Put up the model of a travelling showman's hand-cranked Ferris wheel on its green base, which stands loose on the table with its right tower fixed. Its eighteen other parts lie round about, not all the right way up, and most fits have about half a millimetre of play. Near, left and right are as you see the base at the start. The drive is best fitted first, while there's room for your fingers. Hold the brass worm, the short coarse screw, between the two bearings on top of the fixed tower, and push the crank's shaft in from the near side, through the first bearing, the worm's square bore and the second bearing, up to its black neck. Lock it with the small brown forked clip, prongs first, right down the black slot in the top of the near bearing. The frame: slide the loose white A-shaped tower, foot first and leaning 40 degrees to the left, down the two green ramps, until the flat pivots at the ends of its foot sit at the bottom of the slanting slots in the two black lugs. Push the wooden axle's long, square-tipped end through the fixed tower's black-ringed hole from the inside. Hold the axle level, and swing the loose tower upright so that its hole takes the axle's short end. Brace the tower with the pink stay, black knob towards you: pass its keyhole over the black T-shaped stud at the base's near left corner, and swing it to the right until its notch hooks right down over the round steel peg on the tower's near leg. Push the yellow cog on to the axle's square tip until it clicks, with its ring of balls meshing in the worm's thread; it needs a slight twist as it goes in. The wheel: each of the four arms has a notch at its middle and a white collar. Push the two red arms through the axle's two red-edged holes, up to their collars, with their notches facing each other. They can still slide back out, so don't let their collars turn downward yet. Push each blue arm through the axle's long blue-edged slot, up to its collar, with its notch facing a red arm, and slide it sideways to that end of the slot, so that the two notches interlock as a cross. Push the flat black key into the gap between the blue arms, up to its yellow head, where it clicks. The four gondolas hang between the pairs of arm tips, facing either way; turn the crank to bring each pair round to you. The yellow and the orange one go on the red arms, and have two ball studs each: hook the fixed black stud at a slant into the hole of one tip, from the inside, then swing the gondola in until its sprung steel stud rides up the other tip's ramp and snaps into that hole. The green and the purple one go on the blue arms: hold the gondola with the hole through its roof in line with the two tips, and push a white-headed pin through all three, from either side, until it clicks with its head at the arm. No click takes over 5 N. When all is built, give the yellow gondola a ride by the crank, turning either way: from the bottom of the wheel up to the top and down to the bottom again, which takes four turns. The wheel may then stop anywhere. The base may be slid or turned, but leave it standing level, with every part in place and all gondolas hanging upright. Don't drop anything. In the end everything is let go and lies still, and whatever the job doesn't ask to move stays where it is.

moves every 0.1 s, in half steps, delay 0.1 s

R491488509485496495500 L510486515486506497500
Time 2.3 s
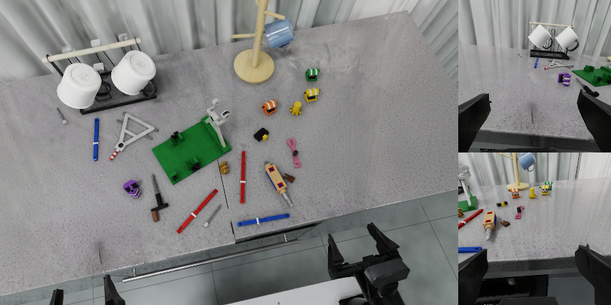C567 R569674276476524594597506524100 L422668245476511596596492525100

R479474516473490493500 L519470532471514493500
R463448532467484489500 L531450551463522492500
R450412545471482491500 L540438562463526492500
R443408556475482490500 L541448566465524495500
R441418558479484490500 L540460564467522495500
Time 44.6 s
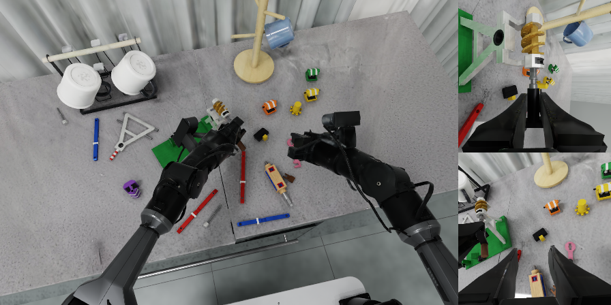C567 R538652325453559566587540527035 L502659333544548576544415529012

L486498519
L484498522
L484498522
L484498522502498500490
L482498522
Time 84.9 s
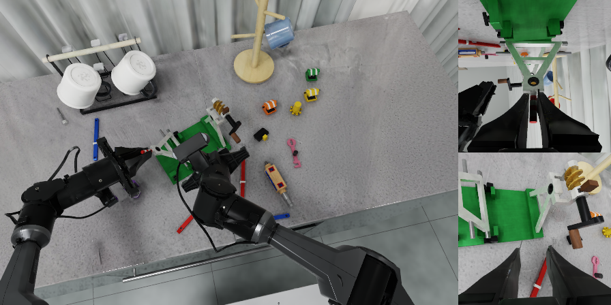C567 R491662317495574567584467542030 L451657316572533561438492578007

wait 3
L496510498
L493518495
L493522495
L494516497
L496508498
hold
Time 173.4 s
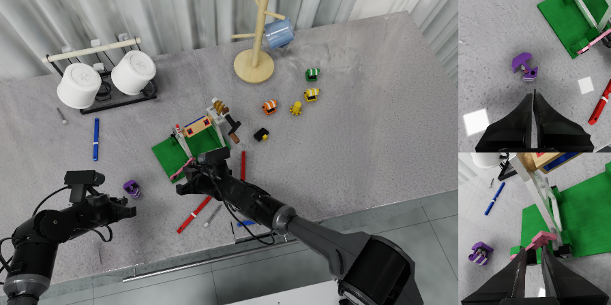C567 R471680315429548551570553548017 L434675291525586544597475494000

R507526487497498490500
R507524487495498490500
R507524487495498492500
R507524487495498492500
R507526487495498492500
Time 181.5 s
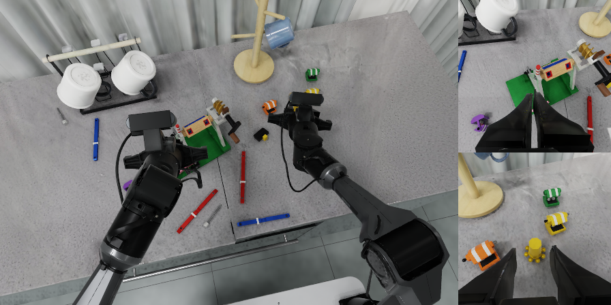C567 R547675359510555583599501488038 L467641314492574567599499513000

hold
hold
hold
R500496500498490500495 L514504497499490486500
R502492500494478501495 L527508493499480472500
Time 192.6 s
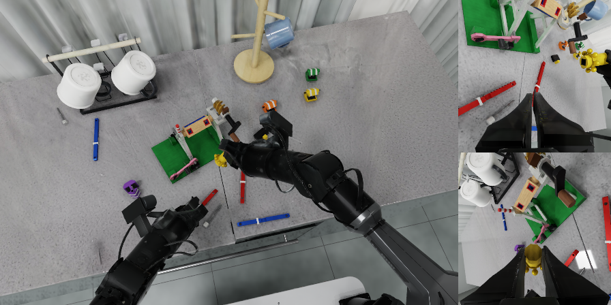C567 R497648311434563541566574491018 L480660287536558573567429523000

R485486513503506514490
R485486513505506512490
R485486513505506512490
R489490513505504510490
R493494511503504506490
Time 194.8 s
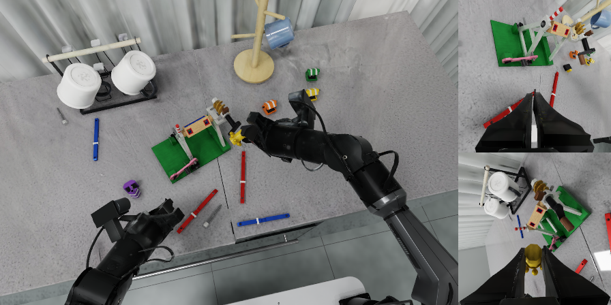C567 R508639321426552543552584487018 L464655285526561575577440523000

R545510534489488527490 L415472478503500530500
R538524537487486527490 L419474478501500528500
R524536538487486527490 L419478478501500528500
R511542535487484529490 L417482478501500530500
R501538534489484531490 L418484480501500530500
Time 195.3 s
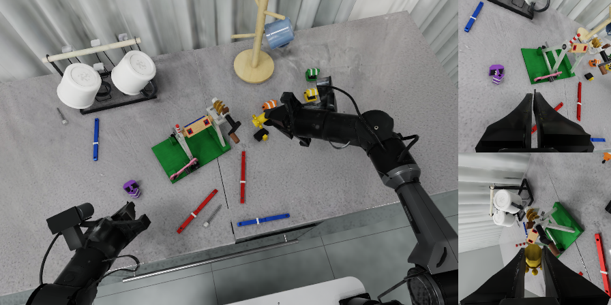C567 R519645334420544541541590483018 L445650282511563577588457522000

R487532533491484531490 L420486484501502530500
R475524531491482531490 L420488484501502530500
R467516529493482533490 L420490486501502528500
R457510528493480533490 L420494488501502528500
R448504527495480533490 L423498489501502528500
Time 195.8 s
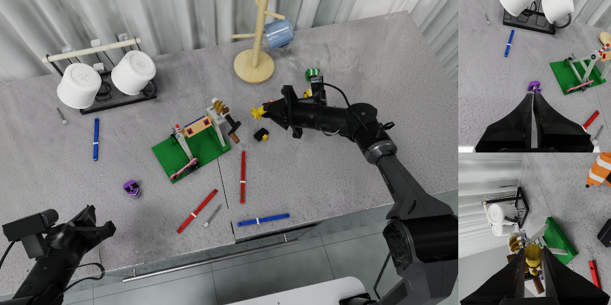C567 R519660348416538538531592476018 L426647279497562579595476522000

R444496522497480532490 L427500491501502526500
R451478497499480528490 L455504494500502516500
R450466487501480526490 L460506498501502514500
R450456481503480526490 L462508502501500512500
R452452483503480526490 L460508502501500512500
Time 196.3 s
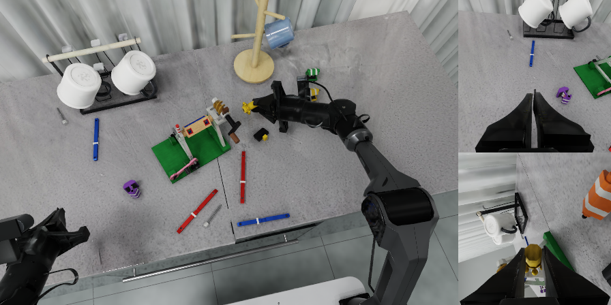C567 R513670357413534537524593473018 L413646277487559580597493522000

R456452480502482524490 L464510503501500508500
R462450478502482524490 L472514505501502506500
R465446475502482524490 L478514504
R467440469502484522490 L490512505
R466438461502484522490 L501510506
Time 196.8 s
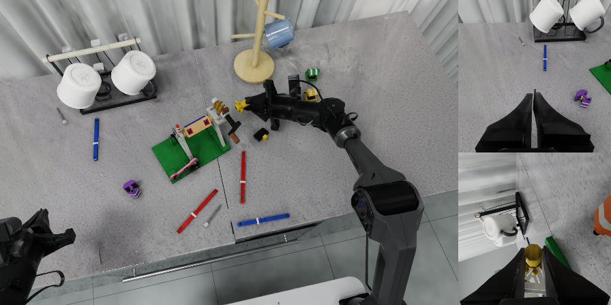C567 R509673360412531536522594472018 L405646277481556581598502522000

R464436457502484520490 L505512506499500494500
R464436455502484520490 L507512505499500494500
R466438455502484520490 L507512505499502492500
R472436459502484520490 L509512505497502492500
R478434460504484520490 L508510503497502494500
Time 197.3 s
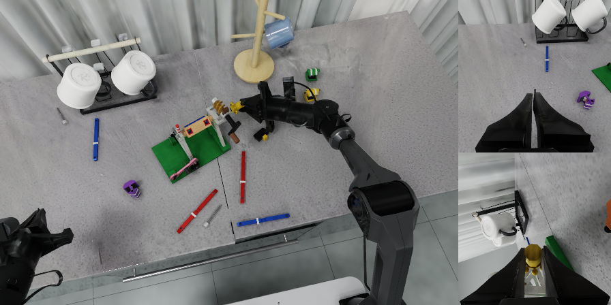C567 R505673359412531535522593472018 L404646277481556581597502522000

R480432462504484520490 L506508501
R482432462504484520490 L508506501
R482432462504482520490 L506504499
R482432460504482520490 L506504499
R482438462504482518490 L504502500
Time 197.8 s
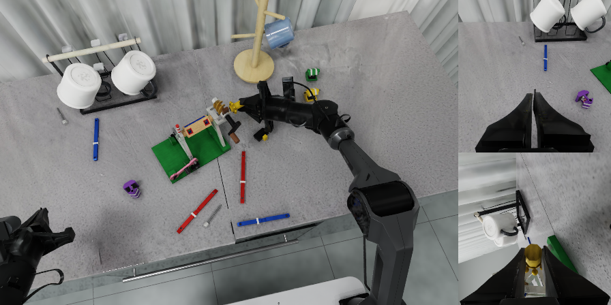C567 R505672359411530536520594472018 L405647278482557580598500522000

R485454465503484514490
R489476473501486510490
R492492481499490506490
R497500488498494502490
R500502496
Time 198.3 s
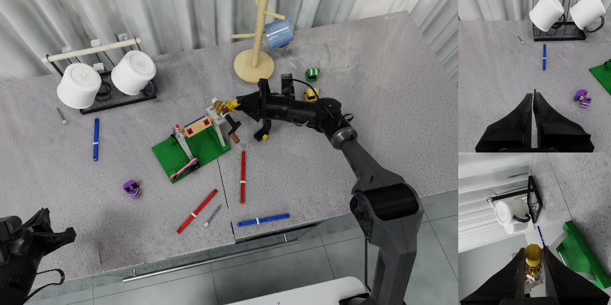C567 R502665355407523530515596475018 L405647278483557580598499522000

hold
hold
hold
R500504500502502504490
R500504500507504507490
R500502500507504507490
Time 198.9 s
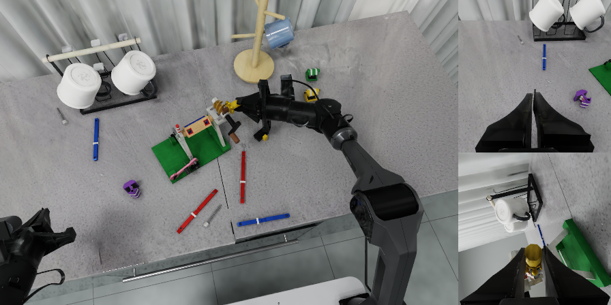C567 R502665354407522530514596475018 L405647278483557580598499522000

R500498500504502504490
R496494498
R492494497
R489496495
R487496493
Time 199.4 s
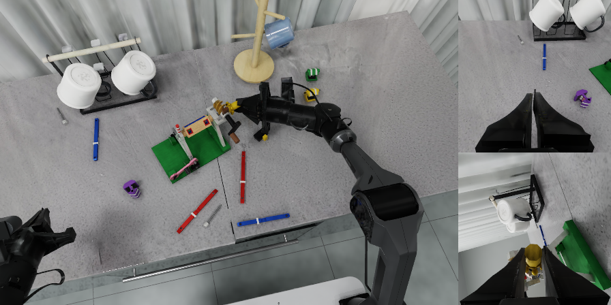C567 R502666354407519531512596476018 L405647278482557580598500522000

R485496491
R485496491
R487496495
R492498497
R494498499
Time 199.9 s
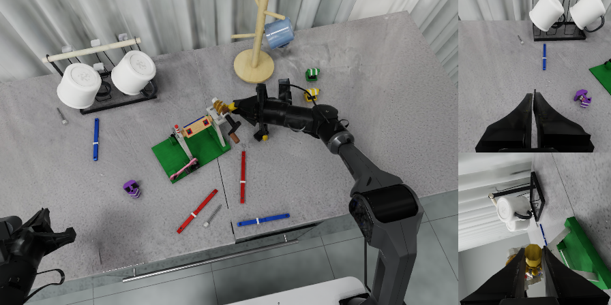C567 R500665353407519531511596476018 L405647278482557580598500522000

R496498498
R496498498
R496498498
R496498498
R496498498
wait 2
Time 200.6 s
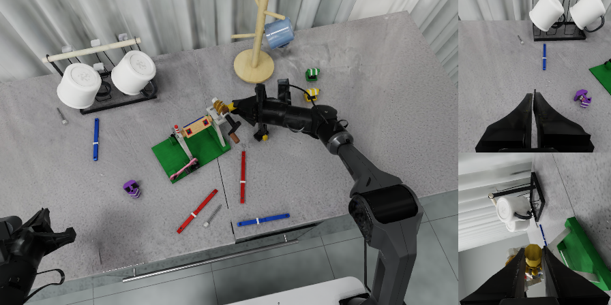C567 R500665353407519532512597477018 L405647278482557580598500522000

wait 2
R496498496500498502490
R491498491
R491498491
R493498495
R493498495
R493498495
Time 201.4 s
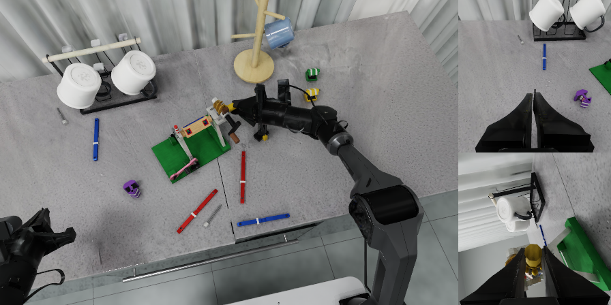C567 R500665353407519532512597477018 L405647278482557580598500522000

R496498496
R494498497
R496498496
R496498496
R496498496
R496498498
R496498498
R496498498
R496496498
R498496498
R498498498
R498498498
R498498498
R498496498
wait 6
R502500502
R505502506500502500490
R507500509
R509496511500502502490
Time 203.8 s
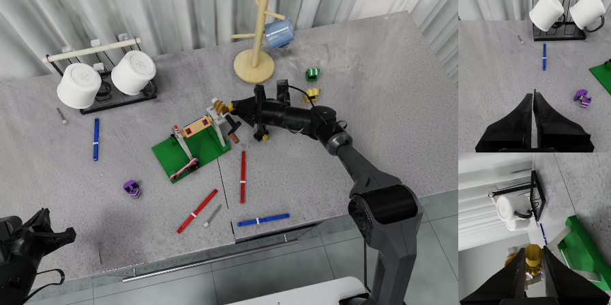C567 R499665352407518531511597477018 L405647278482557580598500522000

R505498508
R500498504500500502490
R500496504
R500496504
R500496504
R502496504
R502496504
R500496504
R500496504
R500496504
R502496504
R500496504
R500496504
R502496502
R502496502
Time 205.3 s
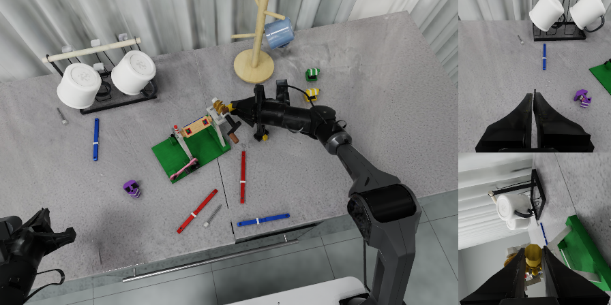C567 R499666352406518530511597477018 L405647278482557580598500522000

R502496502
R502498502
R500498502
R500496502
R502496502
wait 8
R502498504500502500490
R504500504498504498490
R504500504491504495490
R504500504483504490490
R502502504476502482490
R504506502477498474490
R504506502481496468490
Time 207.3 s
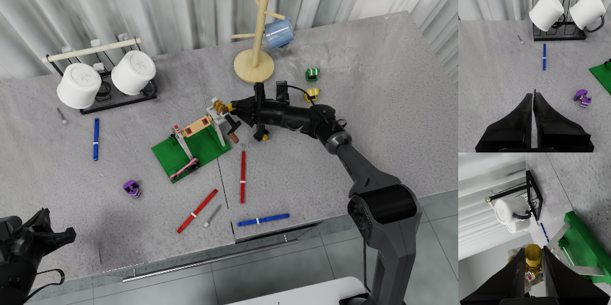C567 R499666352407522530510593464018 L405647278482557580598500522000

R506506501485496467490
R508506501493496473490
R508506501500498478490
R508504501506498479490
R510504501510498481490
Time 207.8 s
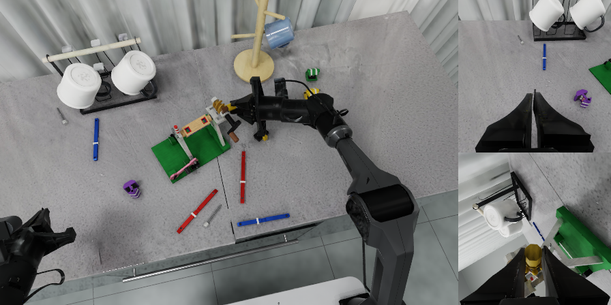C567 R499666352409532526517586452018 L405647278482557580598500522000

R510504503510498481490
R510504503510498481490
R510506503510498483490
R510506503509498485490
R510508503507500487490
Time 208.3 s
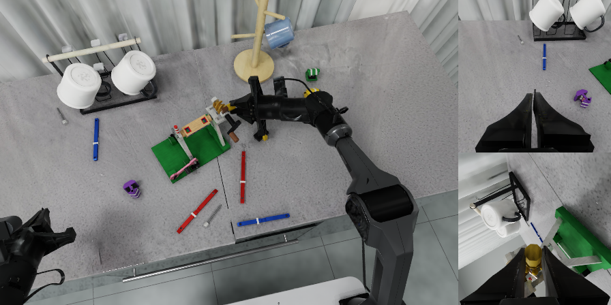C567 R498666352410535525520586454018 L405647278482557580598500522000

R510508503505500489490
R510508503503500494490
R506508501
R506508501
R506506501
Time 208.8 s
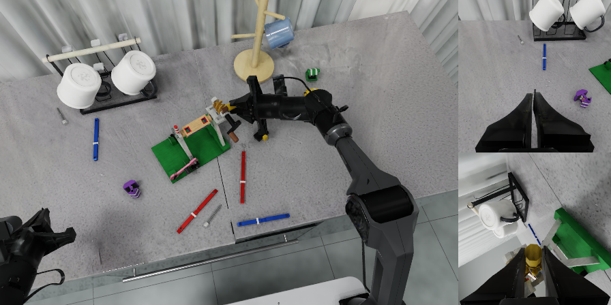C567 R498665352411537525523587456018 L405647278482557580598500522000

R506506499
R504506502
R498508496496500502490
R491508493493498507490
R487508489488498503490
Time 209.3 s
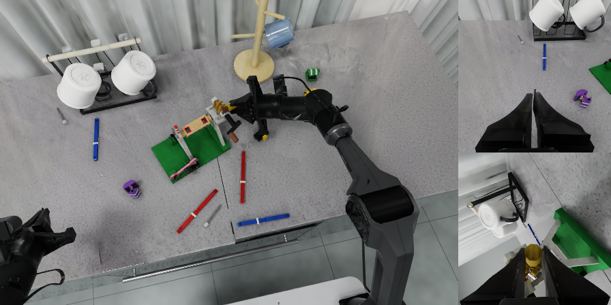C567 R498665352411537525524587456018 L405647278482557580598500522000

R483508486484496500490
R476508484477496494490
R474506482475494488490
R470506479475494488490
R467506473479492492490
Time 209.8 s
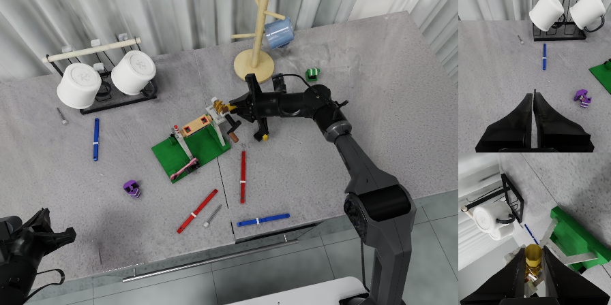C567 R498665352413543522528582450018 L405647278482557580598500522000

R465506473483492496490
R465506473486492499490
R467504473490492503490
R468504477503494514490
R468504479516494525490
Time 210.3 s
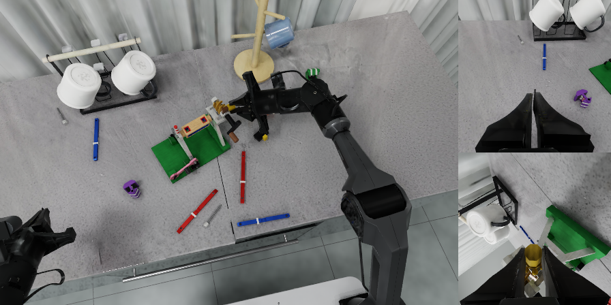C567 R498665352414548520531578445018 L405647278482557580598500522000

R472504483507496513490
R479504486492496499490
R483506492479498486490
R483506492481498490490
R483508492487498495490
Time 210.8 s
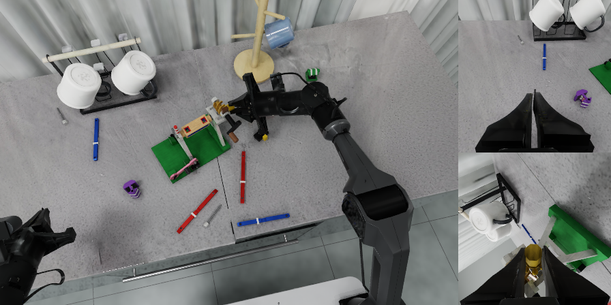C567 R498665352414546520530579447018 L405647278482557580598500522000

R483506492492500501490
R483506492494498503490
R483506492494498503490
R483506492
R483506494
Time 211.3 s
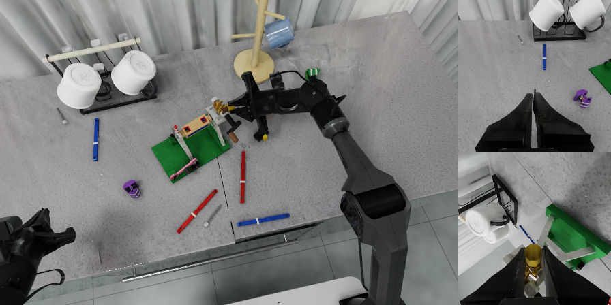C567 R498665352415548519531577445018 L405647278482557580598500522000

R485506493
R487506493
R487504495
R489504495
R489504495
R492504497
R495504494496498498490
R497504494491498495490
R497504494489498495490
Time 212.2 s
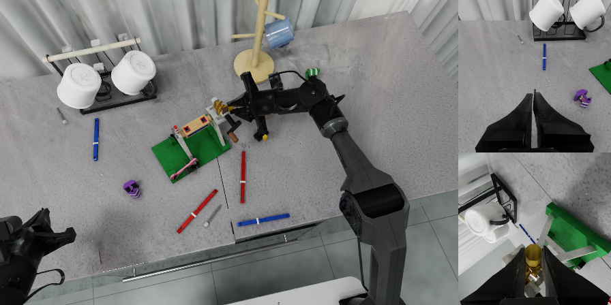C567 R497665351414548518531576444018 L405647278482557580598500522000

R497504494491498493490
R498504496500498500490
R498504496509500505490
R498504496511500505490
R498504496508500503490
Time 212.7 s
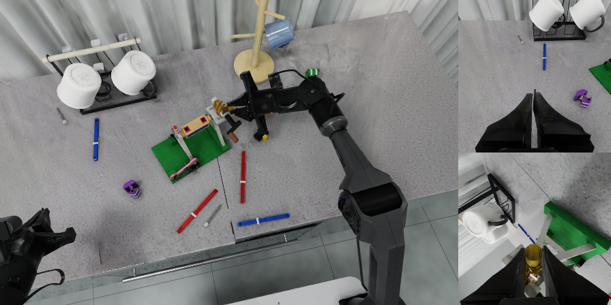C567 R497666351414549517531575442018 L405647278482557580598500522000

R495502494502498498490
R491504491496498496490
R487502485494498497490
R482502482496496498490
R480502480496494498490
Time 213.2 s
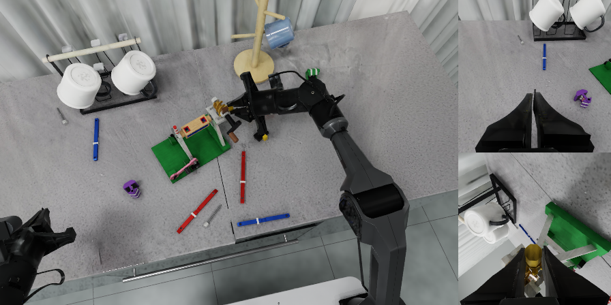C567 R497666351414549518531576443018 L405647278482557580598500522000

R480502480498494498490
R480502480498494498490
R485502485
R489504489500498498490
R491504493
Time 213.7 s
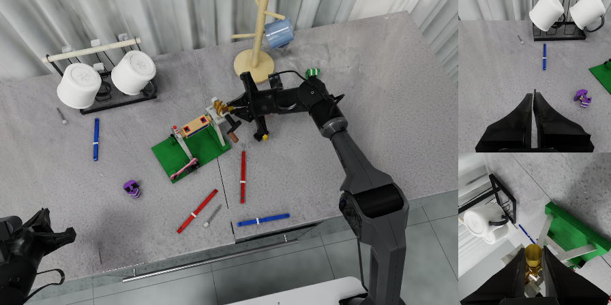C567 R497666351415549518531576443018 L405647278482557580598500522000

R496504496500500498490
R496504496
R494504497
R494504497
R493504495
R494504497
R494504497
R494504497
R494504497
R495506494
R499508492498496498490
R497504492
R495502494498498500490
R489502487
R484502483498496500490
R482502480
R482502482
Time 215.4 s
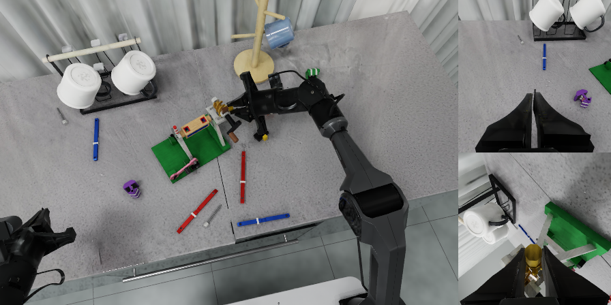C567 R497666351415549518531575442018 L405647278482557580598500522000

R482502482
R482502482498494500490
R482502482498494500490
R482502482498494500490
R482502482
R487502485498496500490
R491502491500498500490
R493504495
R498504498500500498490
R498504498
R496504498
R496504498
R496504498
R496504496
R496504496
R496504498
R496504498
R496504498
R496502498 L527500511498504502525
R496504496 L552498523494506505525
R496504498 L569494531493508509516
